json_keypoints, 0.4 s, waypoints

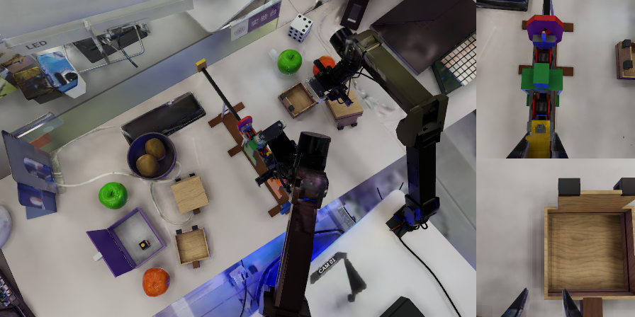R 450 -318 62, 5 49 -87, 99 -10 0, 22. L 381 -52 224, 56 -7 -82, -9 -100 3, 17. Camera 277 158 1062, 17 -16 -97, -63 -77 1
{"right": {"points": [443.8, -376.7, 166.2, 429.5, -315.6, 61.9, 470.9, -319.9, 61.9]}, "left": {"points": [314.0, -43.7, 323.1, 379.8, -70.7, 224.7, 383.0, -34.2, 223.6]}}

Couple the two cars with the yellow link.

{"right": {"points": [443.7, -376.5, 166.4, 430.1, -315.4, 62.0, 470.5, -319.7, 62.1]}, "left": {"points": [314.1, -48.7, 314.0, 380.1, -57.5, 213.7, 380.6, -37.5, 214.3]}}
